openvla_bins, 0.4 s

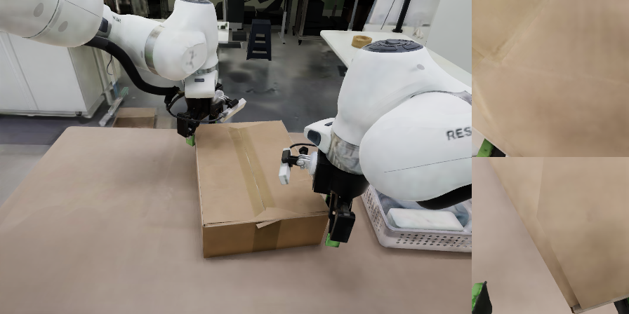R 181 133 579, -3 79 61, 19 -60 78, 81. L -92 -58 818, -3 73 68, -60 53 -60, 81. Camera 527, 3 -79 -61

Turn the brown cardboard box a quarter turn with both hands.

121 136 98 125 151 146 249 149 116 127 128 151 149 249
